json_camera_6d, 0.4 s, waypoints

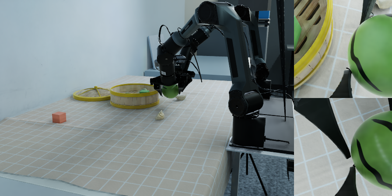R 116 -42 1373, -33 88 -34, -79 -6 61, 67. L 95 -28 1321, 14 58 80, 99 -6 -14, 68. Camera 368, -1 -97 -24
{"right": {"position": [0.116, -0.042, 1.373], "rotation": [-0.519, -0.470, -0.714, -0.788, -0.060, 0.612], "gripper": 0.067}, "left": {"position": [0.095, -0.028, 1.321], "rotation": [0.034, -0.809, 0.586, 0.989, -0.057, -0.136], "gripper": 0.068}}

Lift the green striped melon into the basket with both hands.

{"right": {"position": [0.020, -0.102, 1.402], "rotation": [-0.485, -0.438, -0.757, -0.793, -0.146, 0.592], "gripper": 0.063}, "left": {"position": [-0.002, -0.088, 1.353], "rotation": [0.075, -0.852, 0.519, 0.991, 0.008, -0.131], "gripper": 0.064}}
